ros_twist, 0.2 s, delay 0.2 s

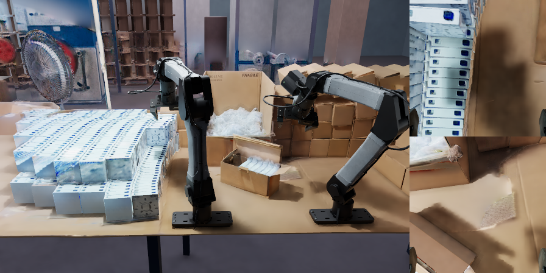R 237 -115 249, 58 4 -81, -12 -98 -13, 98. L 349 358 256, 41 3 -91, 5 -100 -1, 98. Camera -912 252 664, 93 -3 -37, -3 -100 0

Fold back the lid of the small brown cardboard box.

right_twist: {linear: {x: -0.013, y: 0.084, z: -0.029}, angular: {x: 0.07, y: -0.12, z: -0.14}}
right_gripper: {position: 0.098}
left_twist: {linear: {x: 0.043, y: 0.040, z: -0.036}, angular: {x: -0.02, y: 0.06, z: 0.00}}
left_gripper: {position: 0.098}
